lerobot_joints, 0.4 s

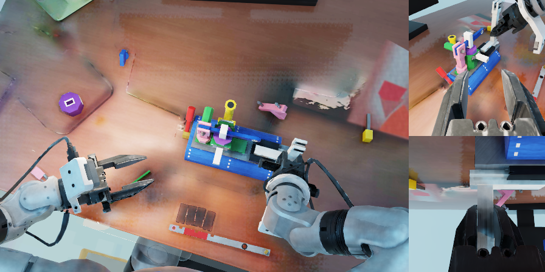R joints -87 -45 125 -30 -58 39 58, 301 -100 76, 69 -1 -72, 1 100 -1, 16. L joints -26 103 -91 -22 -65 -55 -22, 197 132 155, 55 -82 -16, -82 -56 6, 36. Camera 97 3 961, 22 6 -97, 26 -96 0
{"right_j1.pos": -86.6, "right_j2.pos": -45.1, "right_j3.pos": 124.9, "right_j4.pos": -30.2, "right_j5.pos": -57.9, "right_j6.pos": 38.7, "right_j7.pos": 58.2, "right_grip.pos": 19, "left_j1.pos": -26.2, "left_j2.pos": 103.0, "left_j3.pos": -90.5, "left_j4.pos": -22.0, "left_j5.pos": -64.5, "left_j6.pos": -55.4, "left_j7.pos": -21.9, "left_grip.pos": 42}

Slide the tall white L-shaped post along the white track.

{"right_j1.pos": -86.6, "right_j2.pos": -42.9, "right_j3.pos": 123.7, "right_j4.pos": -29.8, "right_j5.pos": -57.0, "right_j6.pos": 39.2, "right_j7.pos": 59.7, "right_grip.pos": 17, "left_j1.pos": -26.2, "left_j2.pos": 103.0, "left_j3.pos": -90.5, "left_j4.pos": -22.0, "left_j5.pos": -64.5, "left_j6.pos": -55.4, "left_j7.pos": -21.9, "left_grip.pos": 43}
